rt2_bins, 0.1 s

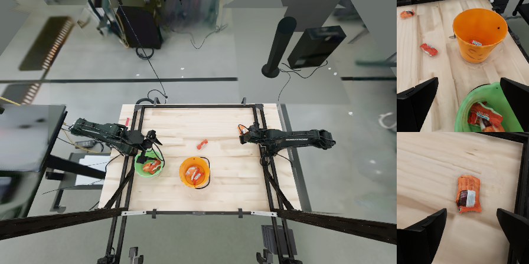R 112 -330 73, 58 20 -79, 33 -95 0, 65. L -57 218 225, -16 -68 -71, -97 23 1, 79. Camera -287 -14 1044, 39 2 -92, 0 -100 -1

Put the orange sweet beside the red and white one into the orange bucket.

0 129 129 121 126 128 130 43 128 128 128 128 128 128 1
